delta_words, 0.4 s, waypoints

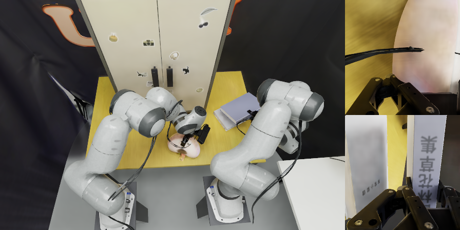R 488 1138 643, -47 31 83, -15 -95 27, 35. L 71 1225 490, -19 98 -10, -44 -18 -88, 65. Camera 1313, -1 87 49, 100 1 0

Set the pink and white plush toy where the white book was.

R left 18 down 48 away 33 tipaway 0 close 35 L left 40 up 41 away 3 tipaway 1 ccw 5 tipright 1 close 41
